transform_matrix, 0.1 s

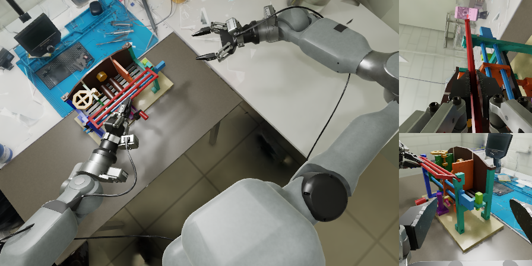R 530 -234 214, 40 90 -17, 91 -40 0, 80. L 496 25 195, 64 -75 -16, -29 -4 -96, 8. Camera 98 34 1074, 22 -14 -96, -55 -84 0
right matrix: 0.072 0.915 0.397 0.530 0.152 -0.404 0.902 -0.234 0.986 -0.004 -0.168 0.214; gripper: 0.080
left matrix: -0.709 -0.286 0.644 0.496 -0.662 -0.044 -0.748 0.025 0.243 -0.957 -0.158 0.195; gripper: 0.008

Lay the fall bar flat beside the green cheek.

right matrix: 0.071 0.915 0.397 0.530 0.152 -0.403 0.902 -0.234 0.986 -0.004 -0.168 0.214
left matrix: -0.733 -0.164 0.660 0.494 -0.666 -0.028 -0.746 0.024 0.140 -0.986 -0.089 0.190; gripper: 0.000
